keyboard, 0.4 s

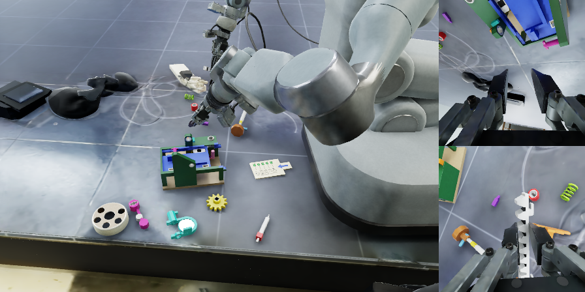R -27 695 1292, -30 86 -41, -38 29 88, 14. L -79 626 837, -46 79 40, -43 19 -88, 28. Camera 873, 0 65 76, 100 0 0

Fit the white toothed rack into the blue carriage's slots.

R> a13 r12 s42 k3 e1 j1 x14 L> a1 s1
